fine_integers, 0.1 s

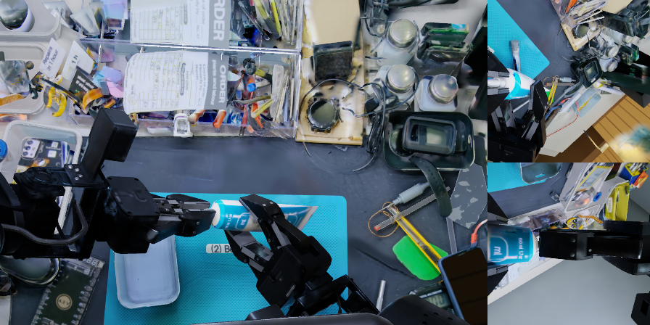R 298 6 156, 78 58 -25, 55 -44 71, 44. L 297 62 187, 4 -83 -55, -72 -41 56, 11. Camera 132 16 1118, 24 -1 -97, -5 -100 0
29755,610,15619,17798,15961,18518,4396,29667,6237,18716,20373,-8327,4998,1114

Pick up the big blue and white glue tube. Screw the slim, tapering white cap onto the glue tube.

29765,578,15534,17840,15975,18432,0,29644,5852,18517,20353,-8335,4999,0
